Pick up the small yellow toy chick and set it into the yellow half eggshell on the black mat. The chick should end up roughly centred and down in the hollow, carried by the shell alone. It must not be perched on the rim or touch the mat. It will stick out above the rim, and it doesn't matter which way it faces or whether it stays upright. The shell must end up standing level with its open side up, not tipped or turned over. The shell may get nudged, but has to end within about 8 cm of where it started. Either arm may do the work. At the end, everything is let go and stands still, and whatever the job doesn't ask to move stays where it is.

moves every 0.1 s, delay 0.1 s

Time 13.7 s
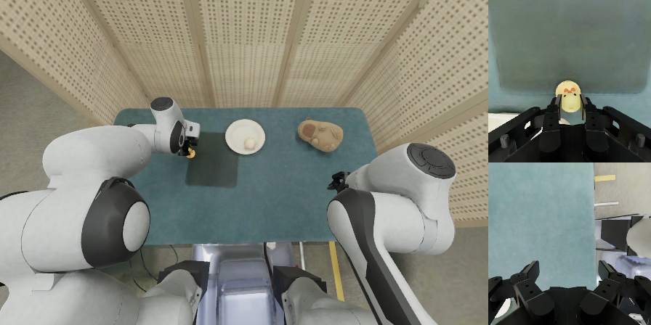C568 R575651276500600497493497400085e565564160 L440707347500600499497499400025e440574254

L498514506
L498513507
L498512507
L498513506
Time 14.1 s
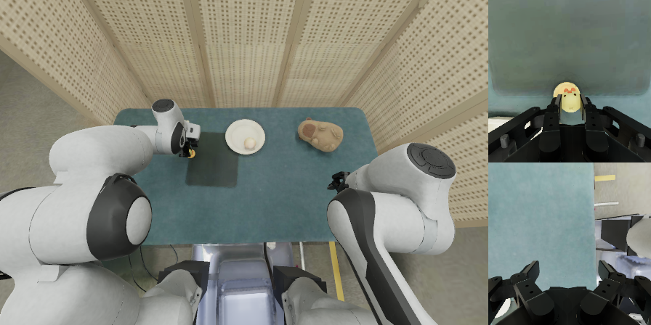C568 R575651276500600497493497400085e565564160 L440711347500600498498498400025e440575256

L498512506
L498509506
L498506506
L498504506
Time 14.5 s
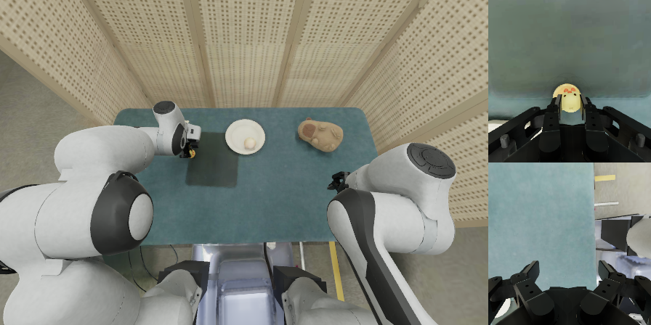C568 R575651276500600497493497400085e565564160 L440713347500600497498497400025e439577257

L498503506
L498503504
L498503502
L498502501
